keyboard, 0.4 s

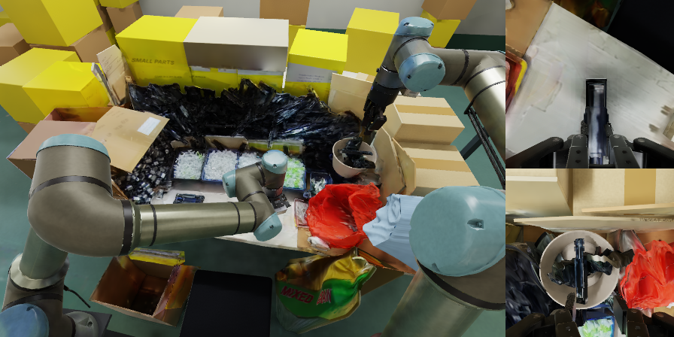R 384 531 622, 0 100 0, -10 0 -99, 44. L 60 824 463, -1 100 1, -93 -1 -36, 18. Camera 864, 0 77 64, 100 0 0

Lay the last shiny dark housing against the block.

R> x1 L> a43 r5 w7 q8 x17
